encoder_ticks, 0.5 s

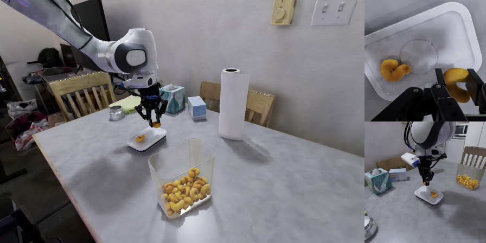R joints 22 41 -14 -93 9 131 108, 677 116 87, -1 -4 -100, 96 -26 0, 30. Camera 289 -425 440, 63 61 -48, 68 -73 -5
2296,2513,1892,993,2150,3543,3281,30

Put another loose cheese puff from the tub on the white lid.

2282,2568,1914,1039,2177,3561,3277,30
